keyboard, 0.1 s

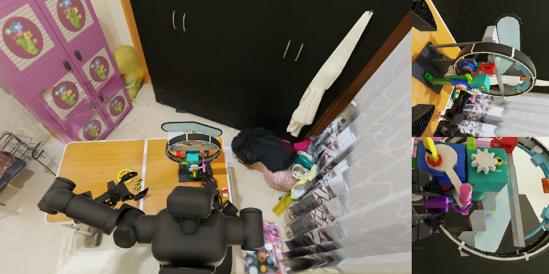R 13 1318 589, -30 -26 92, 95 0 31, 25. L -316 1196 449, 74 28 61, 64 0 -77, 105. Camera 1521, 2 85 52, 100 -2 0

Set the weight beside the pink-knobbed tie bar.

R> a1 r1 x25
